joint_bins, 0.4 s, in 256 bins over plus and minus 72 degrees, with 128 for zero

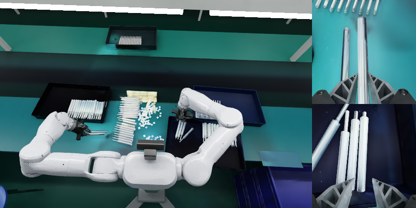R joints 19 -47 -38 -92 12 -37 69, 379 -195 72, -21 5 -98, 24 97 0, 24. L joints 84 15 -50 -87 -37 -22 -64, 263 443 53, 2 -45 -89, -100 -6 1, 15. Camera -124 -16 1130, 52 0 -85, 3 -100 2

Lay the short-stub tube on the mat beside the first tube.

127 128 128 129 127 128 127 75 128 127 128 128 128 128 128 0
